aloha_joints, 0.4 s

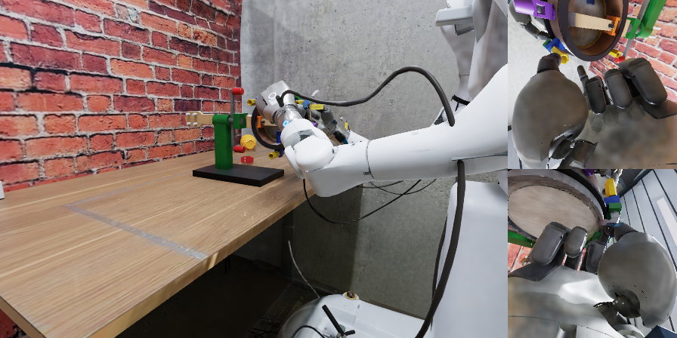R joints -72 -18 -17 -87 26 57 29, 377 -47 250, -4 97 22, -99 -1 -15, 0, tips -52 -162 220, -56 -165 222, -30 -140 134, -6 -137 139, 10 -146 127. L joints 80 30 3 -103 33 -53 24, 369 82 244, 23 -93 -27, 85 6 52, 35, tips -61 148 219, -59 193 219, -28 153 120, -7 157 116, 12 161 110. Camera 28 820 242, 52 -83 -22, -85 -53 0
[1.400, 0.527, 0.046, -1.791, 0.567, -0.924, 0.411, 0.36, -0.061, 0.148, 0.219, -0.059, 0.193, 0.219, -0.028, 0.153, 0.120, -0.007, 0.157, 0.116, 0.012, 0.161, 0.110, -1.257, -0.319, -0.299, -1.520, 0.447, 0.997, 0.512, 0.00, -0.052, -0.162, 0.220, -0.056, -0.165, 0.222, -0.030, -0.140, 0.134, -0.006, -0.137, 0.139, 0.010, -0.146, 0.127]

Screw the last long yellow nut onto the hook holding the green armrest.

[1.566, 0.657, 0.031, -2.055, 0.212, -0.599, 0.141, 0.40, -0.061, 0.149, 0.219, -0.059, 0.193, 0.219, -0.028, 0.153, 0.120, -0.007, 0.157, 0.116, 0.012, 0.161, 0.110, -1.257, -0.319, -0.299, -1.520, 0.447, 0.997, 0.512, 0.00, -0.052, -0.161, 0.220, -0.056, -0.165, 0.222, -0.030, -0.140, 0.134, -0.006, -0.137, 0.139, 0.010, -0.146, 0.127]
